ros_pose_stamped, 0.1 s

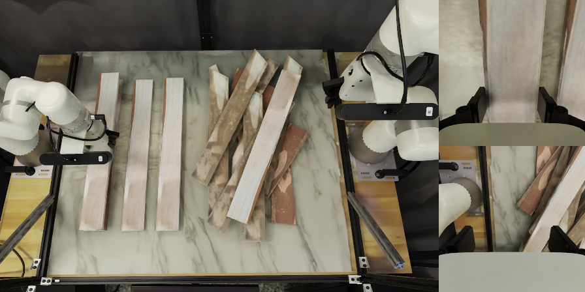R 2 -360 300, 0 0 -100, 0 100 0, 88. L -2 310 51, 0 -1 -100, 1 -100 1, 65. Camera -343 -59 954, 34 0 -94, -1 -100 -1
right_pose: {position: {x: 0.0017, y: -0.3602, z: 0.2998}, orientation: {x: -0.002, y: -1.000, z: 0.000, w: 0.000}}
right_gripper: {position: 0.0884}
left_pose: {position: {x: -0.0019, y: 0.3098, z: 0.0508}, orientation: {x: 1.000, y: 0.004, z: 0.000, w: 0.005}}
left_gripper: {position: 0.0649}

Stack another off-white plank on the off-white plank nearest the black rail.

right_pose: {position: {x: 0.0015, y: -0.3602, z: 0.3001}, orientation: {x: -0.002, y: -1.000, z: -0.001, w: 0.000}}
right_gripper: {position: 0.0883}
left_pose: {position: {x: -0.0020, y: 0.3129, z: 0.0456}, orientation: {x: 1.000, y: 0.004, z: 0.000, w: -0.001}}
left_gripper: {position: 0.0544}
